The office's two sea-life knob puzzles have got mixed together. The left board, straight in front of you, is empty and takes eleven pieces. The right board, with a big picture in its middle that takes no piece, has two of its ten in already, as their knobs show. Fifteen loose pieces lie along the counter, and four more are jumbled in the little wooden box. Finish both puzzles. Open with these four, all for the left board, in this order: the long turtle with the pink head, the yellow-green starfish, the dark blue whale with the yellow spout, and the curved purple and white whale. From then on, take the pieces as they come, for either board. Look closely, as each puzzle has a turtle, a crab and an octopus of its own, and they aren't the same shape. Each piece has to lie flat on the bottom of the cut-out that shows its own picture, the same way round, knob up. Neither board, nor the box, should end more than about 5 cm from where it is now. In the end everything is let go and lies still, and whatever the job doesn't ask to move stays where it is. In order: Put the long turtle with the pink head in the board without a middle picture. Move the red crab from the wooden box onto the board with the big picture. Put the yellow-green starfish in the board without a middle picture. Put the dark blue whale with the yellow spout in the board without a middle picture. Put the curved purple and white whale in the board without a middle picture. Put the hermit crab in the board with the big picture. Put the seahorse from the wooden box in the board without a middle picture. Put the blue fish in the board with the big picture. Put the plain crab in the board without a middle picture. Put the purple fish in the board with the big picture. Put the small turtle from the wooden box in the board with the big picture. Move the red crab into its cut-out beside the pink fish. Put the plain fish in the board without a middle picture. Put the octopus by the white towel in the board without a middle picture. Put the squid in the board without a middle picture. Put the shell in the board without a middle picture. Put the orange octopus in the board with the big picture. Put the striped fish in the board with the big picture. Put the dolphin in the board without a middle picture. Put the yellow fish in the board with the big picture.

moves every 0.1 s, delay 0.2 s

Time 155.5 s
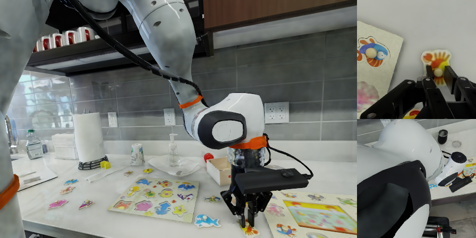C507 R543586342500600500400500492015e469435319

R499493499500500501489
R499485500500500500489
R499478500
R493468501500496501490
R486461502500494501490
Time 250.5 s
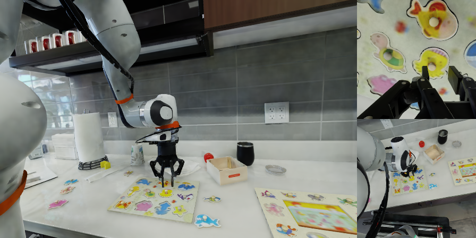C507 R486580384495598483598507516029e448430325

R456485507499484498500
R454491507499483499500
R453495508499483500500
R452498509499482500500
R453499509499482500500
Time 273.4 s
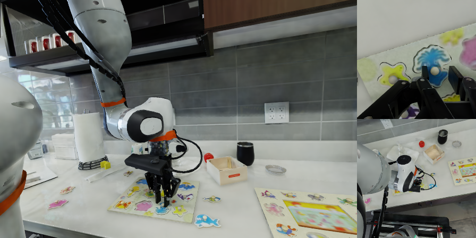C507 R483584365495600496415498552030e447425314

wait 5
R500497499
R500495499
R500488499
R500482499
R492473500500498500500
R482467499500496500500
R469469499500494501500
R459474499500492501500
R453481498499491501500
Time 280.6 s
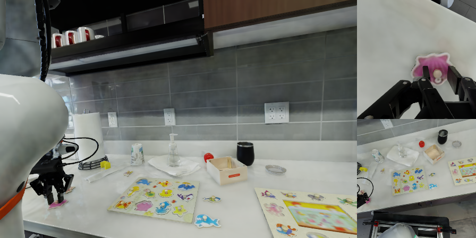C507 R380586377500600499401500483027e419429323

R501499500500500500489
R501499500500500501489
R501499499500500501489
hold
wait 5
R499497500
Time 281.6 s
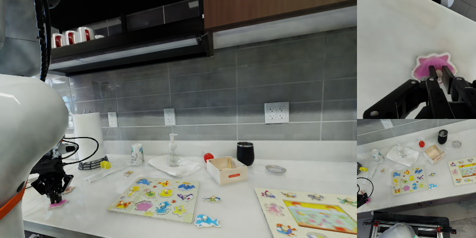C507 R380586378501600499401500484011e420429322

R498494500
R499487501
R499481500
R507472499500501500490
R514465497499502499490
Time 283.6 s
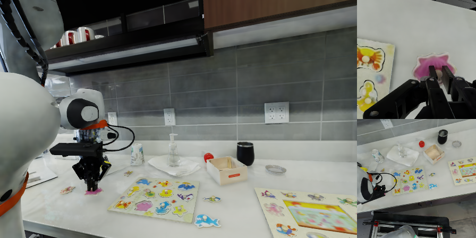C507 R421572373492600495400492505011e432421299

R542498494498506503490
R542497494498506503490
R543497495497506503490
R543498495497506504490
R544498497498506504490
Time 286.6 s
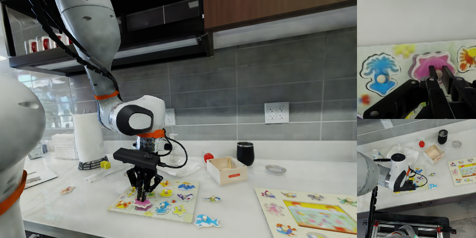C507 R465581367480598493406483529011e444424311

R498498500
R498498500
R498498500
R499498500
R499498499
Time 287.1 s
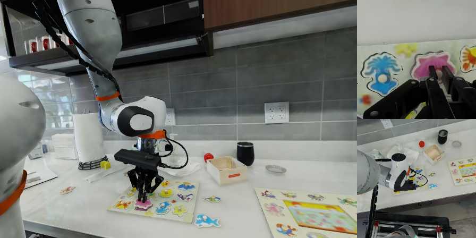C507 R465582368480598493406483528011e444424312

R499498499
R499498499
R499498499
R499500499500502501490
R499502499500503501490
R499504499
R499506499
R500506499
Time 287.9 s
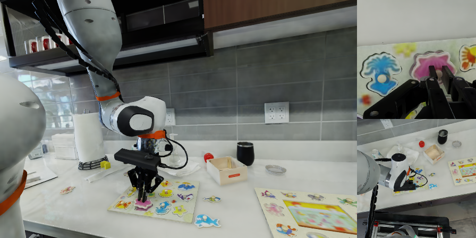C507 R465582368480598493406483530011e444424312

R501506499
R502506499
R503506499
R504506499
R504506499
R504506499500499500514
R503506499500499500507
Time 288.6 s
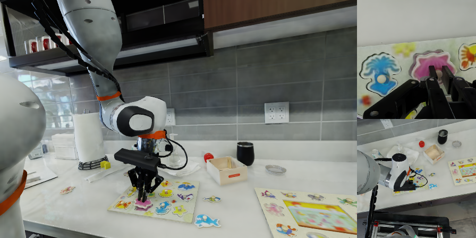C507 R465582368479598494407482531011e444424312

R503506499499500500507
R503506499
R503504500
R502502501
R501501502
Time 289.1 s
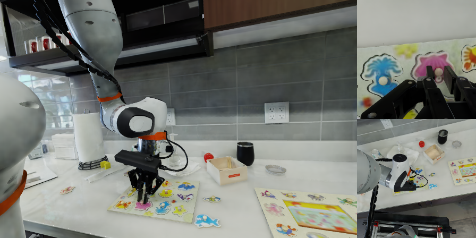C507 R465583367479598494407482531017e444425313

hold
hold
hold
R499499500500499500512
R499498500500500500512
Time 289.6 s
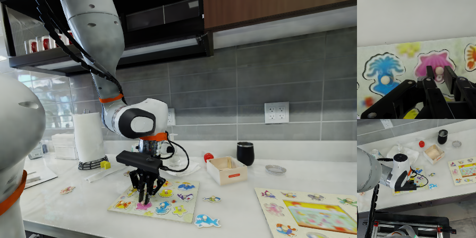C507 R466583368480598493407483531017e445425315

R499498500500500500510
hold
hold
hold
hold
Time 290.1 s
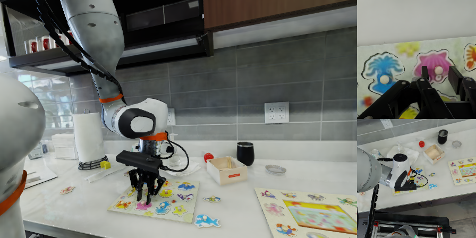C507 R466583368480598494406483531030e445425314

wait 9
R499500498
R499500498
R499500498
R499498498
R499496498
R499489498
R499484498
R491476501
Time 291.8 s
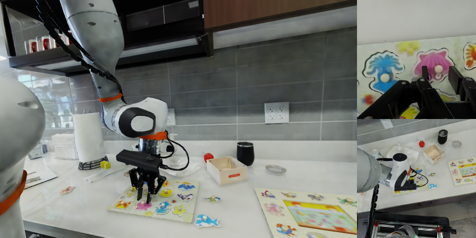C507 R466583368480598493406483531030e445425314

R483471503501500499500
R471475507
R460480509502499498500
R453488511
R451494511501499497500
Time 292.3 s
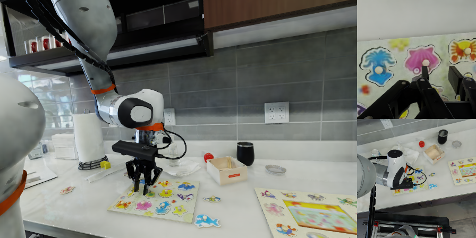C507 R462575370481598494406484531030e442422306

R452498512501499497500
R454500514502500497500
R456501516502500497500
R456502516503500497500
R456503517503500497500
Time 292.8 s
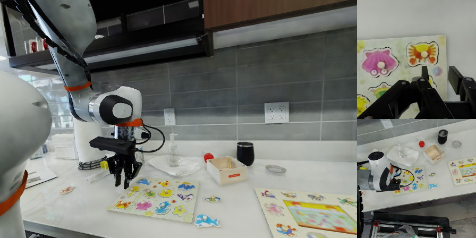C507 R444572374484598493405486529030e437421302

R455503518503500497500
R454504519502500497500
R454504520502500497500
R454505522502500497500
R454507523502499497500
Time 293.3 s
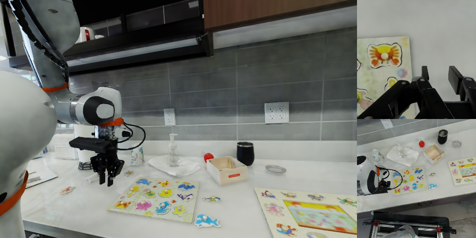C507 R428571379488599495405490528030e434421303

R454509524502499498500
R453509524501499498500
R452510524501500498500
R451510524
R449510524501500498500
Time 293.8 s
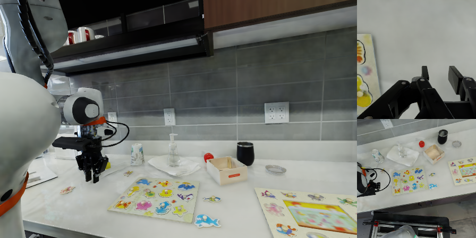C507 R412570384492600497404493527030e430422306

R449510524
R449511523501499498500
R449511522
R448513521500499498500
R448515521
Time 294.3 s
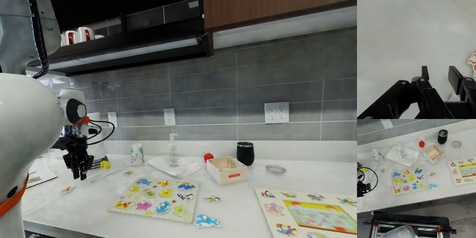C507 R397570390496600499404496527030e427424312

R450519520499500498500
R455523517
R465523514
R475527511497500498500
R483528509
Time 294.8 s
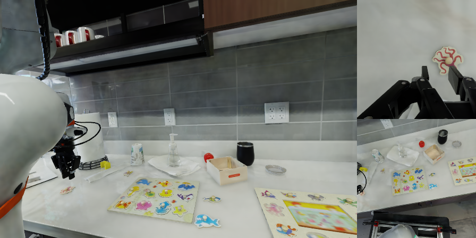C507 R379572396498600502403498526030e422428320

R487528507
R489526506
R491524505
R492522504
R494522504
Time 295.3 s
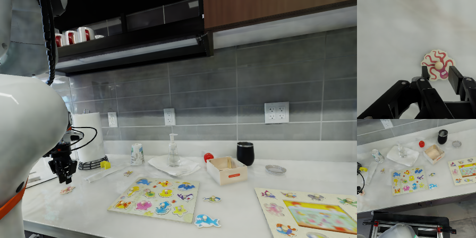C507 R374578398500600500404500526030e419432327

R494521504
R494520505
R493519505
R493517505
R493515505
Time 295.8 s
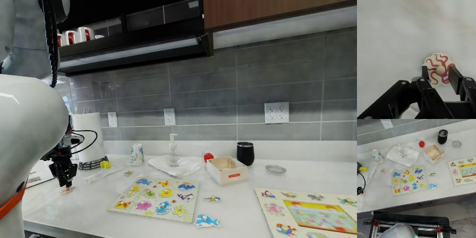C507 R374581398500600499404501526030e418433329

R494513504
R494512504
R494511504
R495510503
R496508502
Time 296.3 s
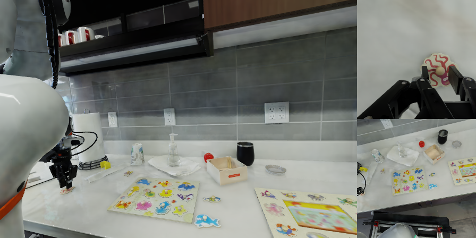C507 R373583398500600499404501526030e417435331

R498504502
hold
hold
R500498499
R500498498
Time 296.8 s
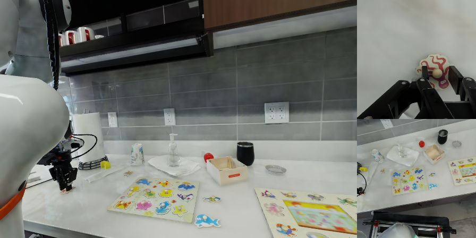C507 R372586399500600499403500526030e416436333

R501498498
R501498498
R501498498
R501498498
R501498498
R501498498
R501498498501499500470
R501498498501499500470
R501499498501499500473
R501499498500500500482
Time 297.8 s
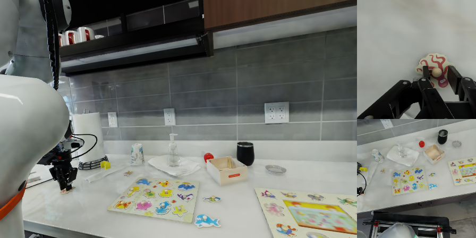C507 R372586399500600499403500526023e416436333

R501496499500500500487
R500493499500500500487
R500487500500500500487
R500481499
R506471496500501500490
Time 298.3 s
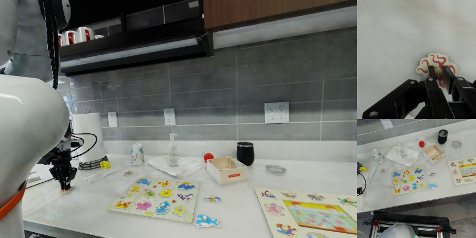C507 R372585399500600500403500526013e416435332

R512464493499502499490
R526465489499504499490
R537470487499505500490
R546480484499506500490
R551487483499505500490
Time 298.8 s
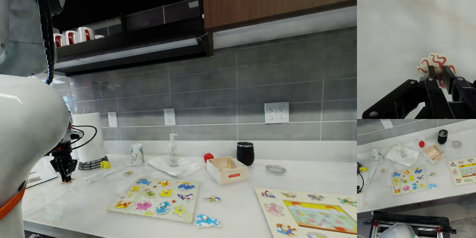C507 R375575400499600502404499529013e419431325

R552493483500505500490
R550495485500505500490
R549497486501505501490
R548497488502505501490
R548498489502505501490
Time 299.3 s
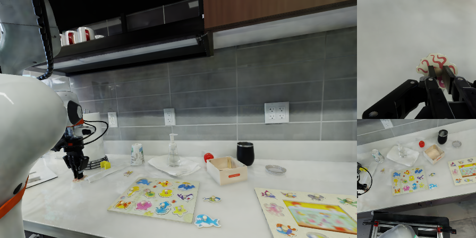C507 R393571394500600502408499538013e425425316

R548497489502504501490
R547497489502503501490
R547497490502503501490
R548497490502503501490
R548497491502503501490
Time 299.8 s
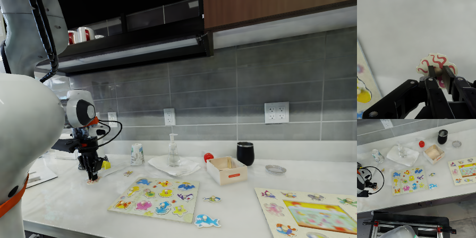C507 R412571390500600504411498545013e430423310

R548497491502503500490
R548497491502502500490
R547497491502502500490
R548497492502502500490
R548497492502503500490
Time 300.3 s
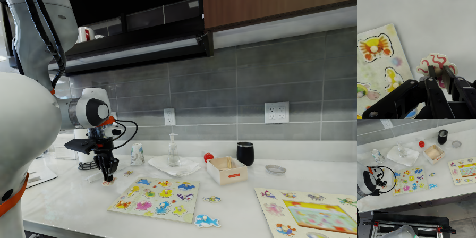C507 R430571386500600505414498551013e434422305

R548498492502503500490
R549498492502503500490
R549498492502502500490
R549498493502502500490
R549498493503502500490
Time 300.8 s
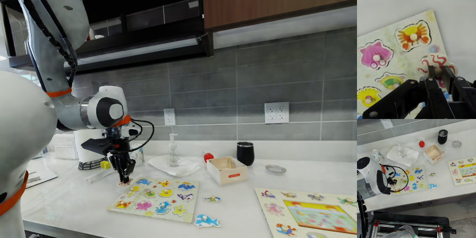C507 R447571381501600506417497556013e437421301

R550498493503503500490
R550498493502503500490
R550498493502503500490
R551498493502503500490
R552498494502502500490
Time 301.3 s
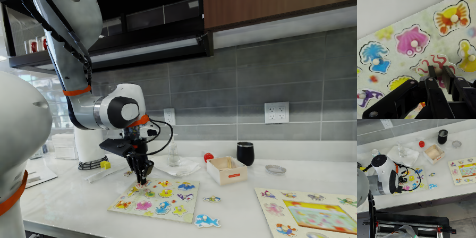C507 R465571377501600508421495561013e441421300

R553498495502502499490
R554498497501502499490
R555499497501503499490
R557501497501503499490
R558503496500503499490
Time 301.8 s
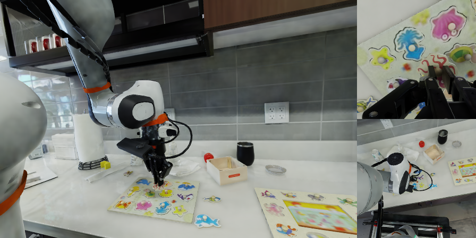C507 R482570372501599511424493565013e444421299

R558504496499502499490
R559505496499502499490
R558505496499502499490
R558505495498502499490
R558505495498502500490
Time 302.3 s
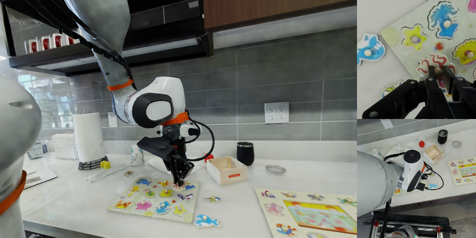C507 R498569369502599514428492569013e446422300

R558505494498502500490
R558505494499502501490
R558506494499502501490
R558506494499502501490
R558506495498502501490
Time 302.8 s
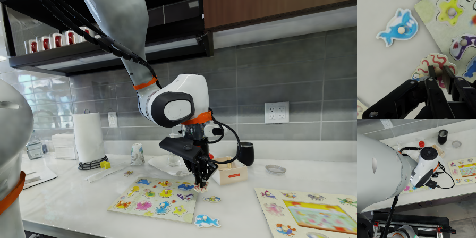C507 R518569365505599515433492574013e451424306

R558506495499503501490
R558507495499503501490
R557507494499503501490
R557507494499504501490
R557508495500504501490
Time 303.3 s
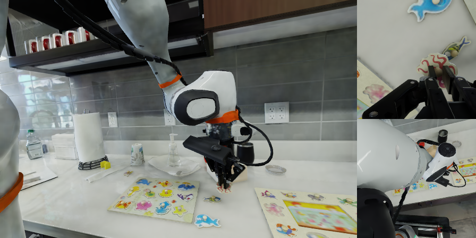C507 R536569361506599516438491578013e457427311

R558509495500504501490
R558511495500504501490
R556514495500503501490
R542514499
R536518501500501502490
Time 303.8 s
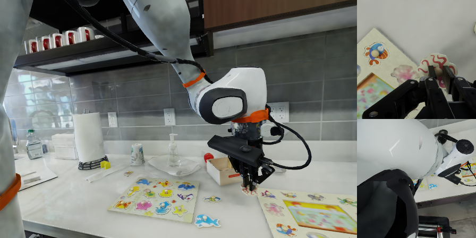C507 R555569356509598516446491584013e465431316

R531521503500501502490
R529522504501501501490
R525520504
R520521504500499501490
R516521505500499501490
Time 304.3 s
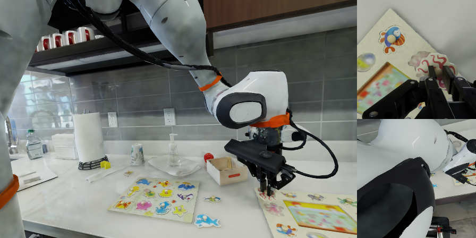C507 R565572354510598517450491586013e471436319

R513520505
R512520505501499501490
R512519505
R511518505
R510518505
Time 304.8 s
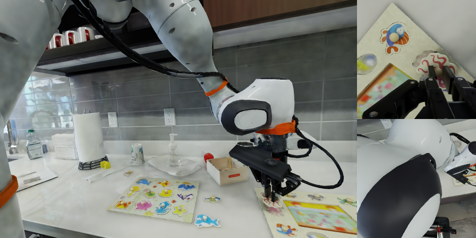C507 R568576354509598517452490587013e475439322

R510516505
R510514505
R510512504
R510510504
R510509504
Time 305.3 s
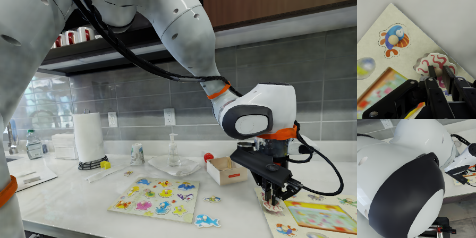C507 R568579354509598517453489588013e476441323

R509509504
R509509504
R508509503
R506507502
R504504502
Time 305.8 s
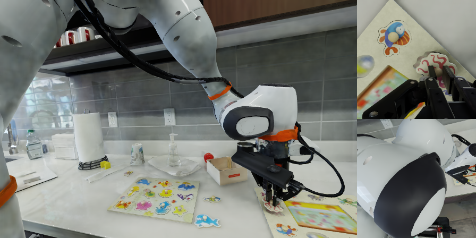C507 R569580355509598517452489587013e477442323

R501500501
R500498501
R499497500
R498498500
R498498499
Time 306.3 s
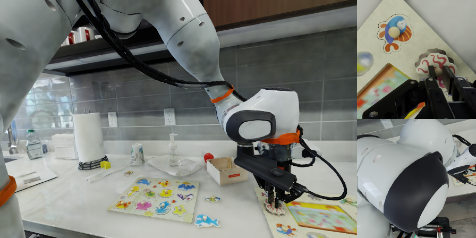C507 R571582355509598517451489586013e479444324

R498498499
R498498499
R498498499
R498498499
R498498499
R498501499
R498503499500499500490
R498505499
R498506499
R497506498
R497506498
R497506497
R497505496
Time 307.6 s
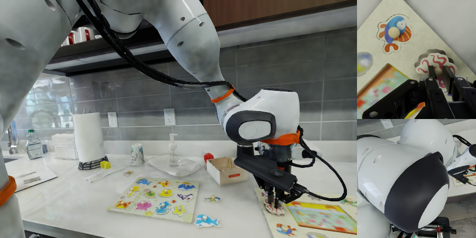C507 R571583355509598518450489586013e479444324

R497504496
R497503496
R497503497500499500514
R498502498500499500506
R498502499500500500506
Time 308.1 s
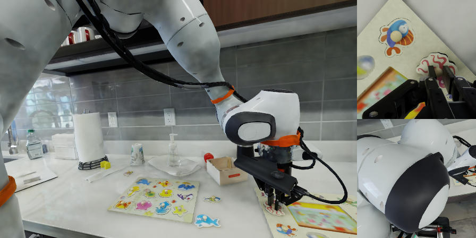C507 R570583354509598517450489586013e479444324

R498502499
R498502500
R498502500
hold
hold
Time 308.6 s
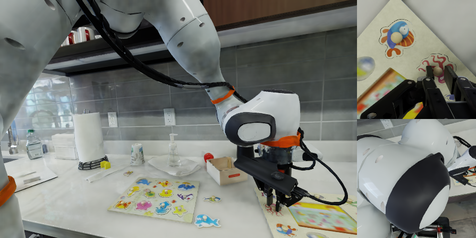C507 R570584354509598518450489586018e480444323

hold
hold
hold
R500499500500500500512
R500499500500500500512
R500499500500500500509
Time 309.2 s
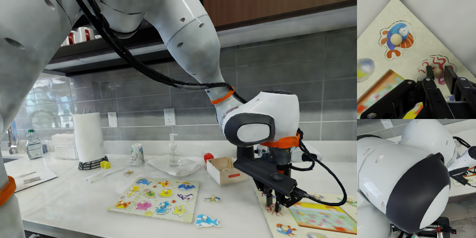C507 R570584354509598517450489586019e480444323

hold
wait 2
R500496500
R500494500
R500488500
R499483499
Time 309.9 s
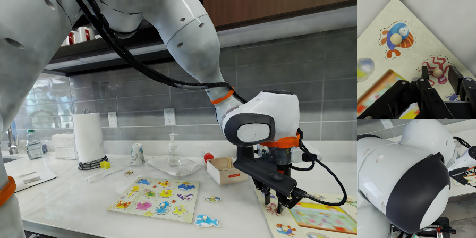C507 R570584354509598518450489586030e479443323

R489480502498505501500
R479478505497510502500
R466482510496516504500
R458487513495521505500
R455492513494523505500
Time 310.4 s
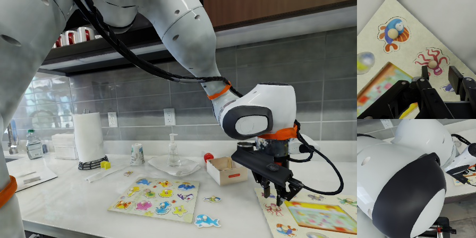C507 R569578356511598517455489589030e476441323

R455495512494525505500
R457496510494526504500
R459497509495526504500
R461497509495526504500
R461497510496526504500
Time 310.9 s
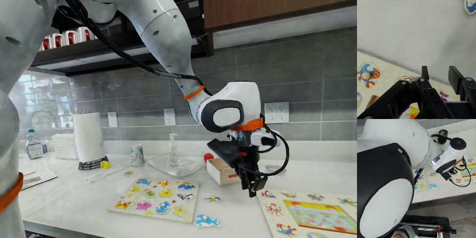C507 R553576363509599509482492598030e465436326

R461497510496526505500
R460498511496526506500
R461500511496526506500
R464501509496525506500
R473501505497519505500
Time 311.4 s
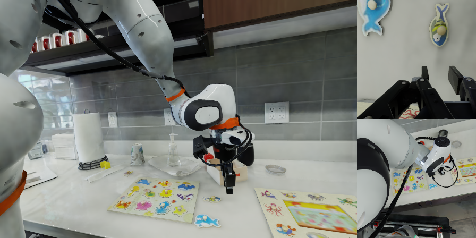C507 R539577368506600504514495599030e457434328

R480505503497515504500
R486508501497513504500
R488510501498512504500
R491511502498511503500
R494512502498508502500
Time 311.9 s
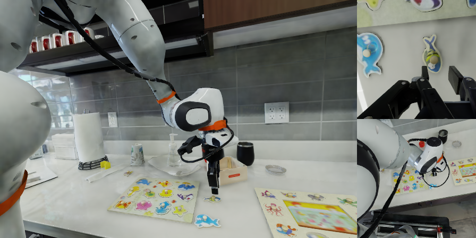C507 R530579371503600502533498594030e453434330

R497513502498505502500
R500513502498504501500
R502513501498503501500
R504512502498502500500
R506511502
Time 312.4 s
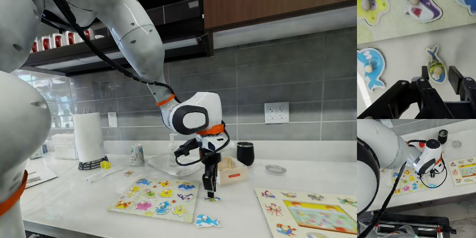C507 R526582371500600502540499592030e453435331

R507509503
R508507504
R508505504
R509504504
R509503504
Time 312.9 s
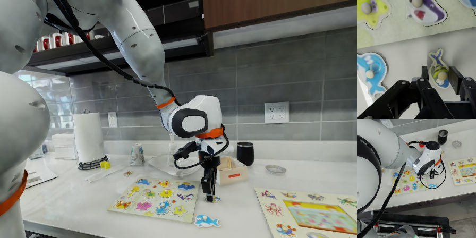C507 R525585370499600501541500591030e454436333

R509503504
R507503504
R505503503
R502503502
hold
